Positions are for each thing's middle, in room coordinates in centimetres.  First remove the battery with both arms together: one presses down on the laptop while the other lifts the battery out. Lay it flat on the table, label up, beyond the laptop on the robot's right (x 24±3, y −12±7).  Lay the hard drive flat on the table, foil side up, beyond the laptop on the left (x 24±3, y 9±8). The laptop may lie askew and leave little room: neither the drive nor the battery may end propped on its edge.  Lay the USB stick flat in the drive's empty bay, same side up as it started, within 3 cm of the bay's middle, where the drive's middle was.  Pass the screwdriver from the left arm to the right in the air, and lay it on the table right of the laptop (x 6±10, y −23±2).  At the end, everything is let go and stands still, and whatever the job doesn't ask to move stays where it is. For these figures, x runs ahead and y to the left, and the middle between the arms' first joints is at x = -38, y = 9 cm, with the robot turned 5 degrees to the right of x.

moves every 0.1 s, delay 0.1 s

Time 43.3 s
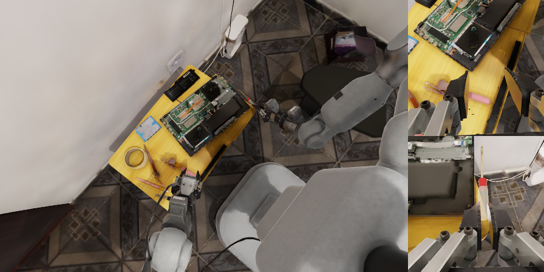C579 R554736327450565558576501565011e639624326 L487697251511580560598501481038e457601124

hold
hold
hold
hold
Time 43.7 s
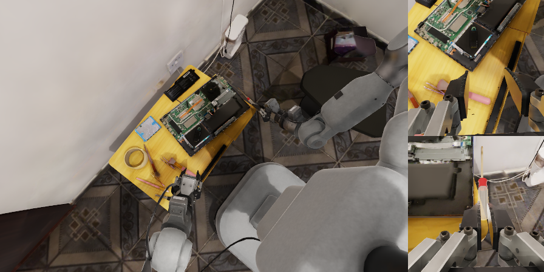C579 R555736327450565558576500565011e639624326 L487697251511579560598501481038e457601124

R500503501
R501506501
R501509502501500500490
R501511502
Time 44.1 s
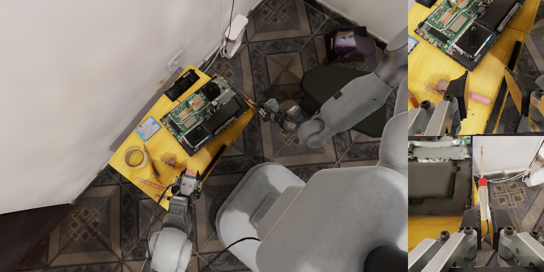C579 R555737328450564558576500565011e639625326 L487697252511579560598501481038e457601124

R501511501e503508496
R502510500e505507495
R501506500
R499503499
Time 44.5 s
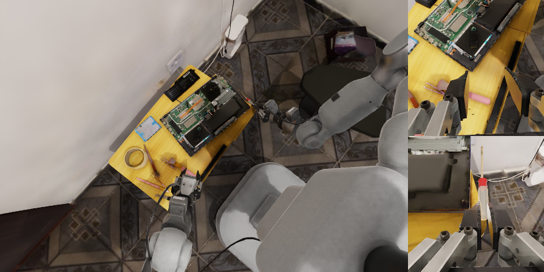C579 R555741328451564559576499565011e638628325 L487697252511579560598501481038e457601124

R496501497
R495500496
R494500495
R493500494e504506496
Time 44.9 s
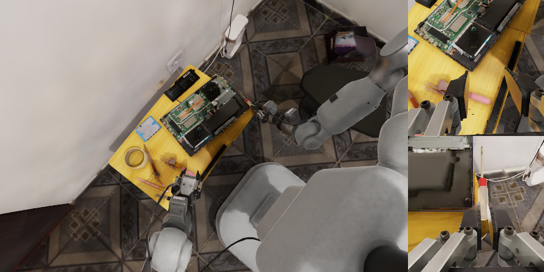C579 R554742328451564559576499565011e638629325 L487697252511579560598501481038e457601124

R493500493e505507495
R493500493
R491500491
R489500490
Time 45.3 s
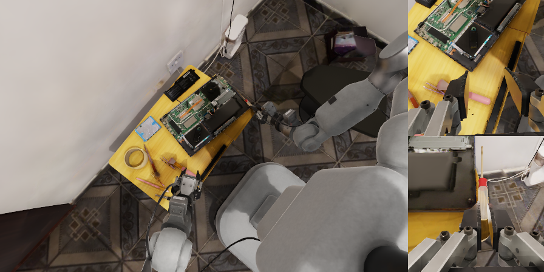C579 R553742327452564560577498564011e639631324 L487697252511579560598501481038e457601124

R489500490
R491500491e503506496
R494501492e505505495
R495501493
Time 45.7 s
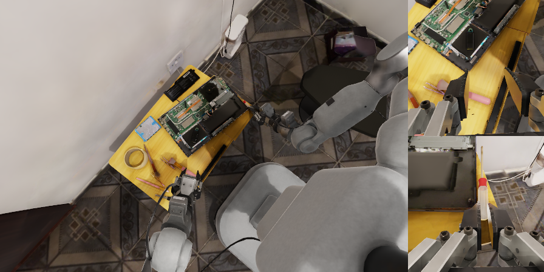C579 R551742326451564560577498564011e638633323 L487697252511579560598501481038e457601124

R496501494
R496501495
R496501495
R496501495
R496501495
R496501495
R496501495
R496501495
R496501494
R495501493
R494501492
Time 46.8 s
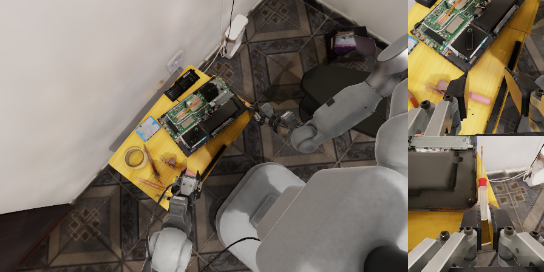C579 R551742325451564560577499564011e639634323 L487697252511579560598501481038e457601124

R494501492
R494501492
R495501492
R495501492e504504496
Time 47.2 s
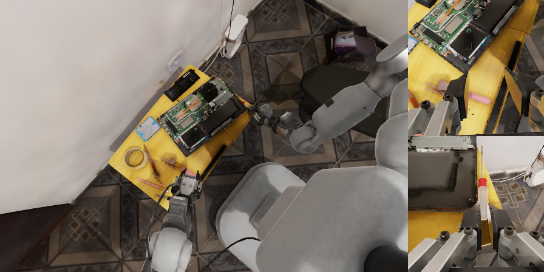C579 R550742325451564560577499564011e639634323 L487697252511579560598501481038e457601124

R496501493e505503496
R496501493
R497501494
R497501494
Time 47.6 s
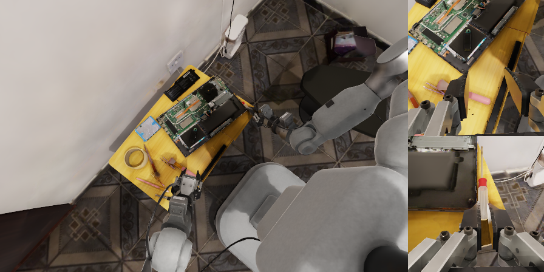C579 R550742324451564560577499564011e640635322 L487697252511579560598501481038e457601124

R497500494
R497500494
R497501494
R497501495
R497501495
R499500497
R501500500
R501500500499499500514
R500500499499499500510
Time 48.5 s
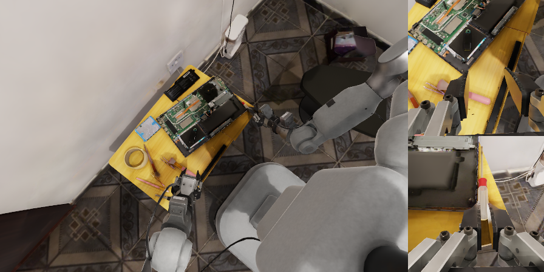C579 R550742324450564559576499565012e640635322 L487697252511579560598501481038e457601124

R500500499500500500507
R498500498
R498500497
R498500497
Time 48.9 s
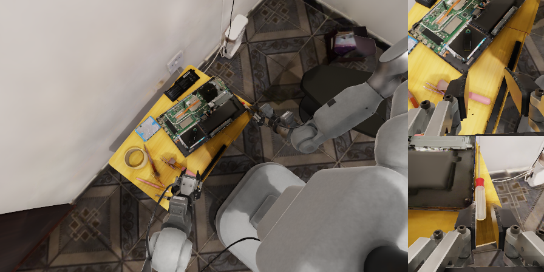C579 R550742325451564559576499565019e641634322 L487697252511579560598501481038e457601124

R498498496
R499497495
R502492493
R504488492
R506483491e513490496
